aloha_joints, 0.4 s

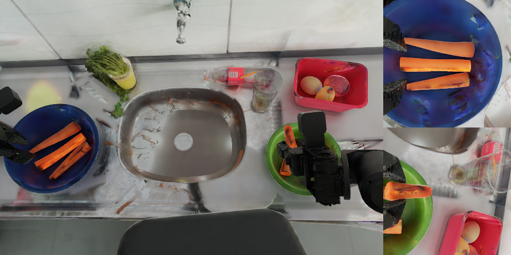R joints 12 -63 11 -141 -101 41 -69, 339 -260 215, 54 -7 -84, 4 -99 11, 28. L joints -104 87 -115 -106 23 51 -63, 360 496 236, 0 -10 -100, -81 -58 6, 46. Camera 134 -6 958, 34 3 -94, -5 -100 -5
[-1.807, 1.527, -2.001, -1.852, 0.400, 0.883, -1.094, 0.49, 0.209, -1.099, 0.185, -2.463, -1.757, 0.708, -1.209, 0.30]

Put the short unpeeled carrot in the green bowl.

[-1.807, 1.527, -2.001, -1.852, 0.400, 0.883, -1.094, 0.49, 0.360, -1.137, 0.115, -2.504, -1.699, 0.622, -1.184, 0.00]
